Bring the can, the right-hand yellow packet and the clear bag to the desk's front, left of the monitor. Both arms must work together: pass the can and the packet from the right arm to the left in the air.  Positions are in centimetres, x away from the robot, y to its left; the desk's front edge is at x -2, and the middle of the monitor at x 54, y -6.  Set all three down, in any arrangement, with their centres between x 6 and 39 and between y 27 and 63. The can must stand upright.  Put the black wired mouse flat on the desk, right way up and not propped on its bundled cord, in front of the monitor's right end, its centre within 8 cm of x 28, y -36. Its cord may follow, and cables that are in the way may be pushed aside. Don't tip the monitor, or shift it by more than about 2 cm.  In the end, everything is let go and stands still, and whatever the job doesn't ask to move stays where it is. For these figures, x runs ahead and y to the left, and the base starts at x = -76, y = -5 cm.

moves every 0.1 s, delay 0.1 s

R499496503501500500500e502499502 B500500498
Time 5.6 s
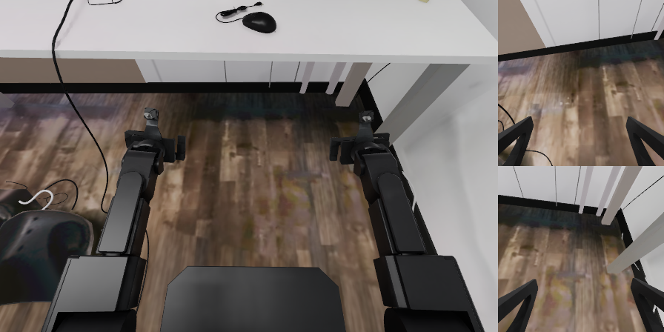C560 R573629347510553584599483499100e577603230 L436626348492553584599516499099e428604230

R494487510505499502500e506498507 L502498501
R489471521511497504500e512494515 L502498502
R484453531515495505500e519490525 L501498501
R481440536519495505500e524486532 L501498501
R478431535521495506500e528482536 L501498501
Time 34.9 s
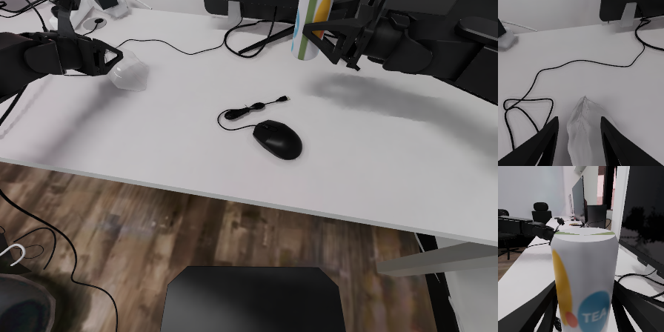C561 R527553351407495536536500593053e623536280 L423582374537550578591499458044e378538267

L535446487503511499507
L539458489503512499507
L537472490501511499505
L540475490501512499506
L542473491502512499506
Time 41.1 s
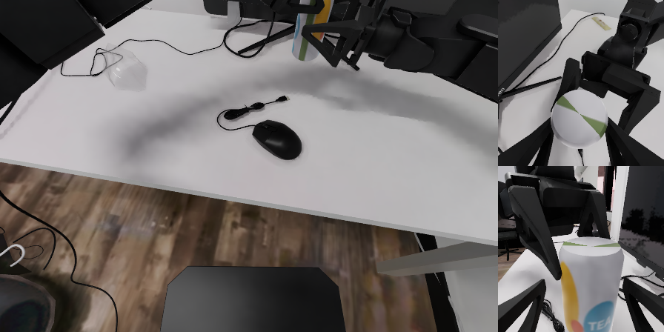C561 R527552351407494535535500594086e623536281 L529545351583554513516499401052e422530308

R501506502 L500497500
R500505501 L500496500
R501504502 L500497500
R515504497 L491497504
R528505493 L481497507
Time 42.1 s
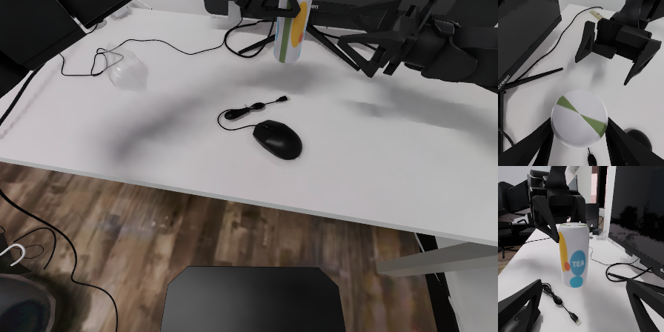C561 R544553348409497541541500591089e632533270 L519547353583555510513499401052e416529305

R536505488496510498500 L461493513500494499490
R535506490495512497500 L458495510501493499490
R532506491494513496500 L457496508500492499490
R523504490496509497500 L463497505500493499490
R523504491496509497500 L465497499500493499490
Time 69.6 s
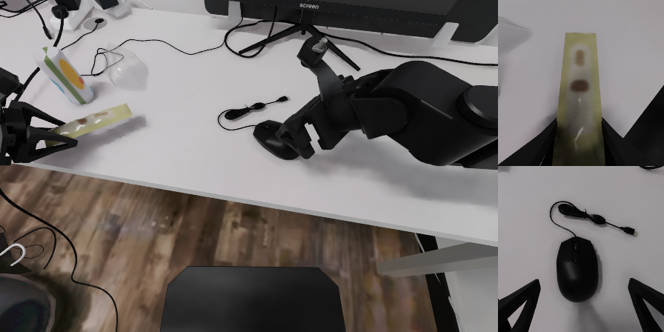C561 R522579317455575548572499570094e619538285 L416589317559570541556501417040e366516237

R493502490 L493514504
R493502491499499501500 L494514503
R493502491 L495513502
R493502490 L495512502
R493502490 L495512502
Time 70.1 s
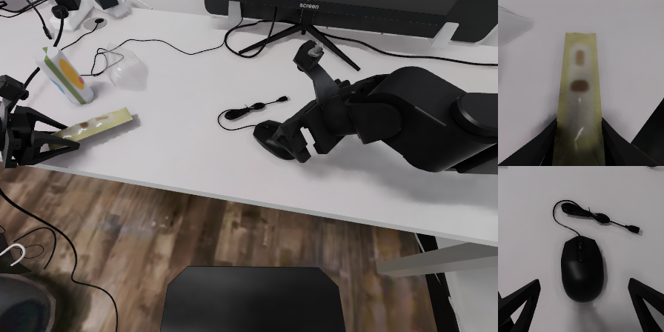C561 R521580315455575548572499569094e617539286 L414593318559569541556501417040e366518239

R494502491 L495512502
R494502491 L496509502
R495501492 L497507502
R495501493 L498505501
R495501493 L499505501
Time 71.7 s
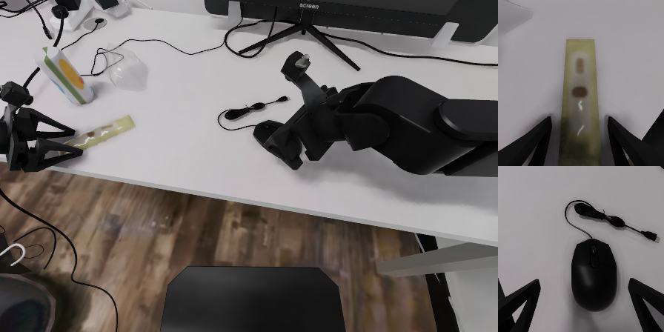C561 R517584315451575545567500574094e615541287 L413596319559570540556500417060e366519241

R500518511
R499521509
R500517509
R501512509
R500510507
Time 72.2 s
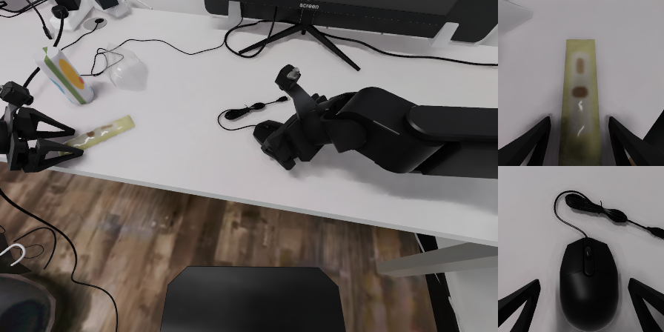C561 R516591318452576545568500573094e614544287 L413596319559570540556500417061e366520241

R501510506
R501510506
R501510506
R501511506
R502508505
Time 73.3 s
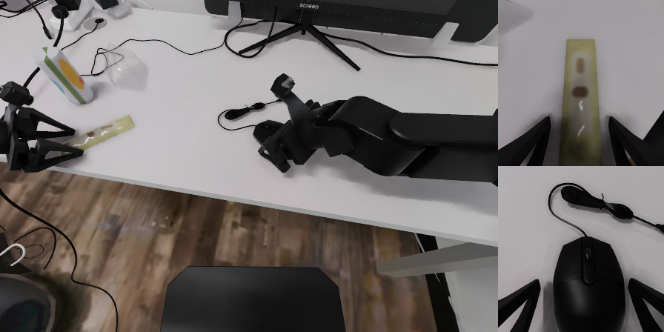C561 R516596320452576545568500573087e612547288 L413596319559570540556500417061e366520241

R501500503500500500460
R502500502500501500460
R502499502500501500460
R501499501500500500460
hold
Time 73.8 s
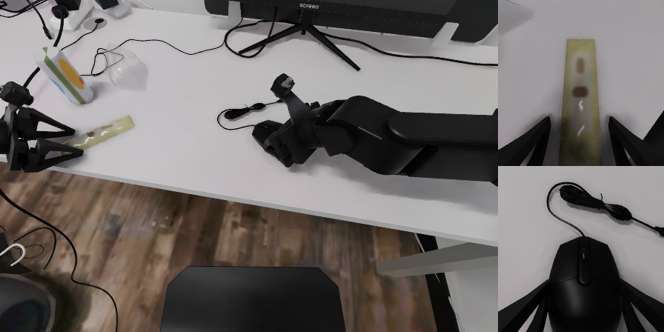C561 R516596320452576545568500573069e613546287 L413596319559570540556500417061e366519240

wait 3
R508488501 L499489499
R515477501 L497478498
R528473503 L496471497
R532472503 L492468498
R532478501 L495469498
R533484501 L497470499
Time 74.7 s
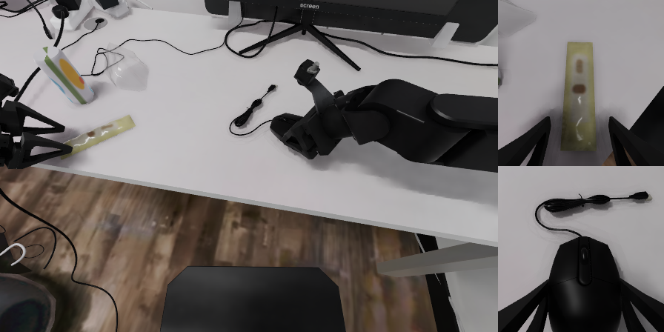C561 R527590321453577543568500573069e621539281 L411590317559571538557497418062e366517238

R533488501 L498470498
R537493501 L497469498
R539494504 L497469498503500500500
R539494506 L497469498
R540495508501503500490 L497470498
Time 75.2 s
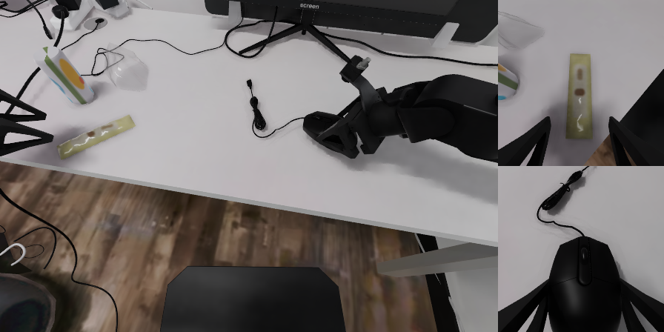C561 R543588319451577542566501575069e634532267 L410580316559571538557497418062e365513234

R541495508501504499490 L497471498503500501500
R541495508501503499490 L498474497
R539494508 L498475497
R542495509502503500490 L499481498
R542495508502503500490 L499487499
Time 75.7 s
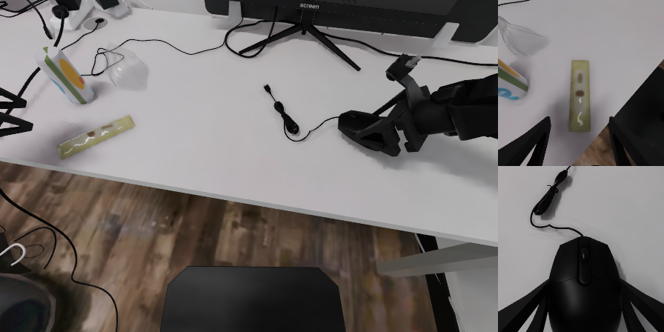C561 R562588320452577543567501574069e641524253 L408571316559571539557498418062e365511230

R542495508501503500490 L500491498
R542495508501503500490 L501491498
R542494509502503500490 L501491498
R542495508502503499490 L501491498
R542500508502503499490 L500493499
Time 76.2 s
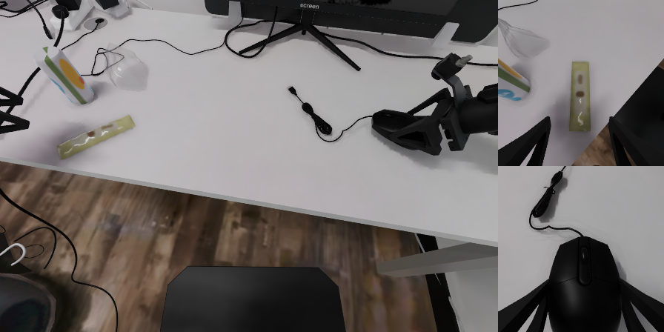C561 R579588320452577542567501574069e644520244 L408571316559571539557498418062e365510230

R540506509502503500490 L500496500
R529506507501503499490 L500498500
R522514503500503498490
R515519500
R512522498
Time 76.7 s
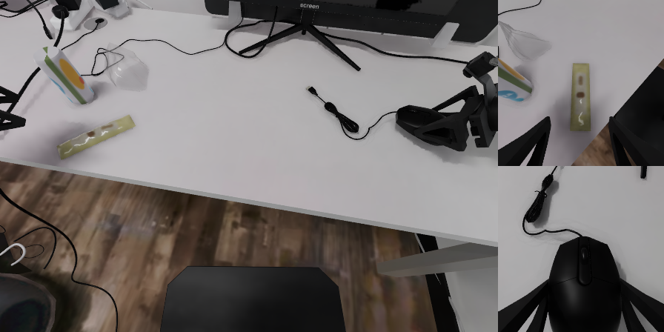C561 R592590324453575546569499572069e645518240 L408569315559570540557499418062e365510229

R508519499
R500509499
R497505499
R497502499499499500527
R497502499499499500527
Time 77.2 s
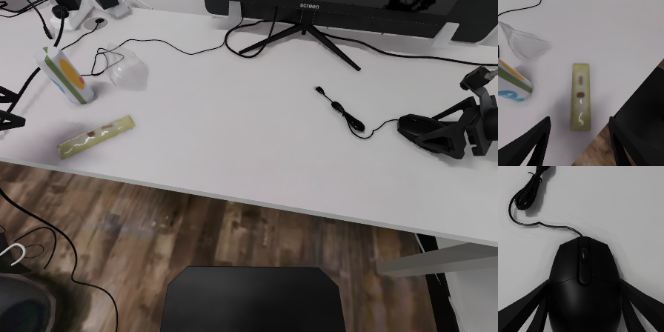C561 R595595323454576546570499571069e645519241 L408569315559570540557499418062e365510229

R496501500500499501525
R496501500500499501506
R498502499
R499502499
hold
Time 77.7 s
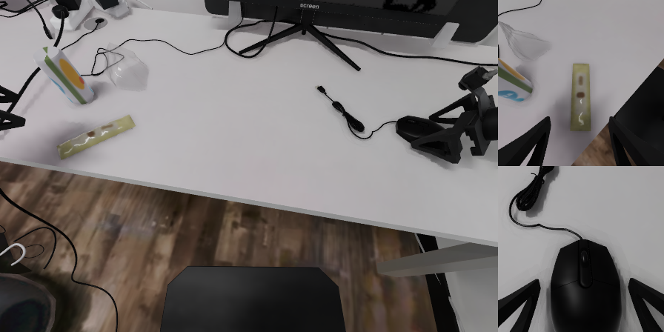C561 R595595323454576546570499572094e645519241 L408569316559570540557499418062e365510229

R501491498
R502481496
R504466497
R506455498
R504460500504500500500
R501468499503499500500
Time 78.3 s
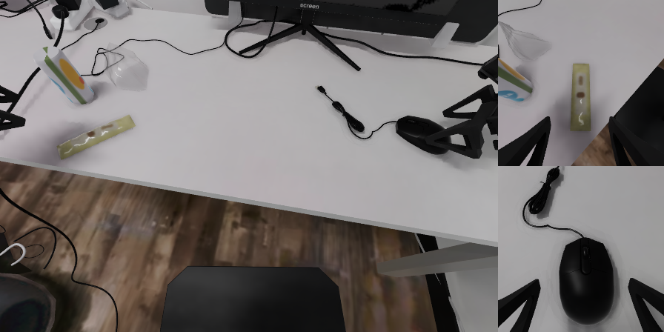C561 R597587321454577544570501572094e646516237 L408569316559570540557499418062e365510229

R498473497
R500471499503500501500
R501475499503500501500
R501480498
R500482499
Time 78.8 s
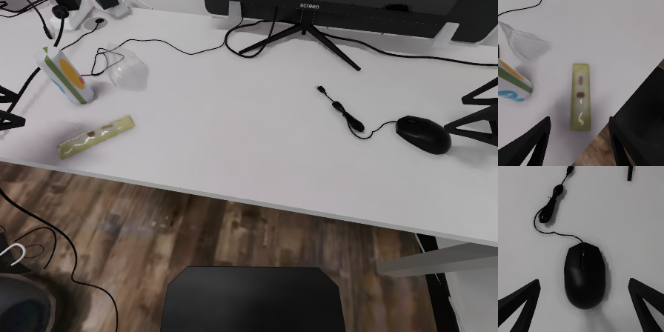C561 R598578320454577544569501572094e646514232 L408569316559570540557499418062e365510229

R500483499
R500483499
R500484498
R499483498
R499485498
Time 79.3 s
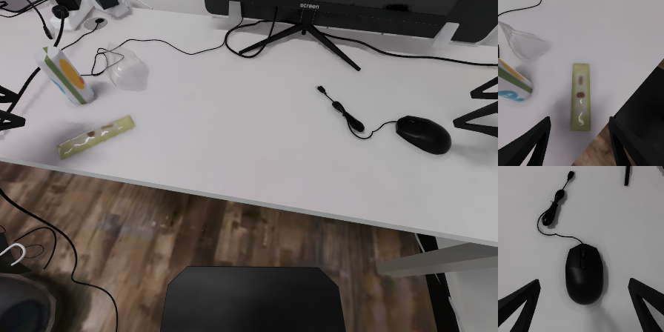C561 R598574320454577544569501572094e646513231 L408569316559570540557499418062e365510229

R499488499
R499491499
R499492499
R499492499
R499492499
R499493500
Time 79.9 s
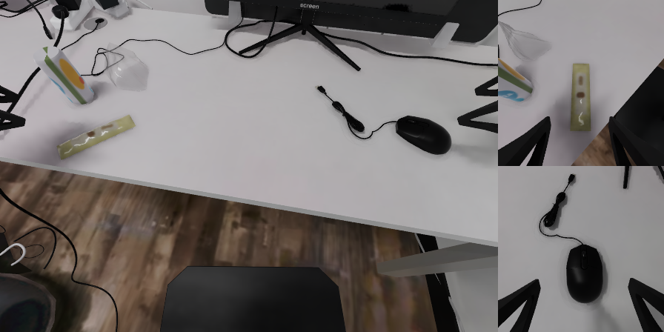C561 R598572319454576545569500572094e646513230 L408569316559570540557499418062e365510229

R499496500
hold
hold
hold
hold
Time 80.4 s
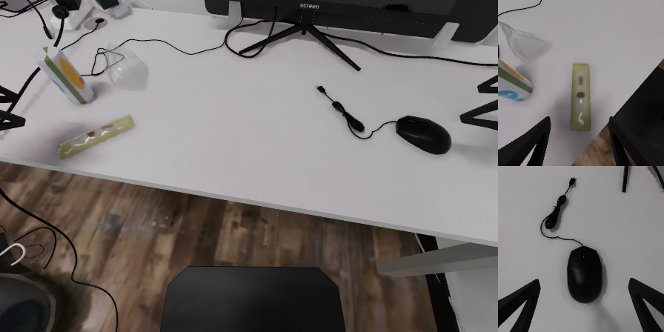C561 R598571319453576545569500572094e646512229 L408569316559570540557499418062e365510229

hold
hold
hold
hold
hold
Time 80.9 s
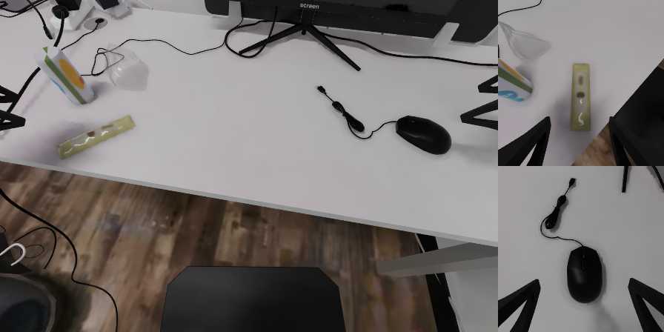C561 R598571319453576545569500572094e646512229 L408569316559570540557499418062e365510229

hold
hold
hold
hold
hold
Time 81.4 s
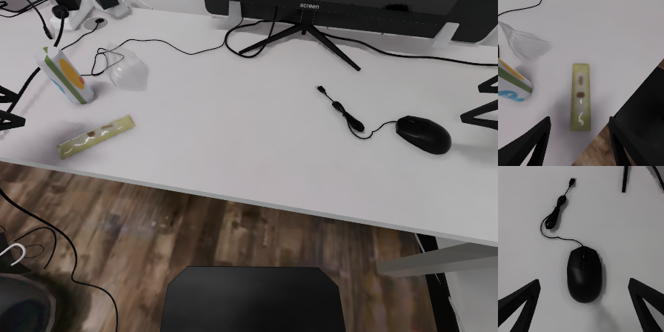C561 R598571319453576545569500572094e646512229 L408569316559570540557499418062e365510229

done
